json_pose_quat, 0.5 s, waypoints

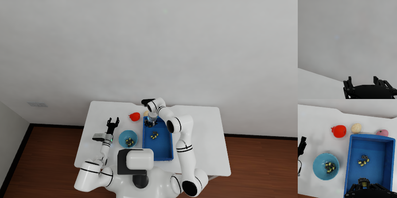R 384 -14 283, 6 7 -100, 21 -98 -6, 14. L 473 277 153, 100 -7 -6, -4 -93 36, 62. Camera -112 -36 1417, 53 4 -84, 8 -100 1
{"right": {"position": [0.384, -0.014, 0.283], "rotation": [0.032, -0.993, -0.105, -0.034], "gripper": 0.014}, "left": {"position": [0.473, 0.277, 0.153], "rotation": [0.149, 0.720, 0.111, 0.669], "gripper": 0.062}}

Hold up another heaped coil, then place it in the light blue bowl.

{"right": {"position": [0.375, 0.005, 0.261], "rotation": [0.043, -0.979, -0.193, -0.053], "gripper": 0.000}}
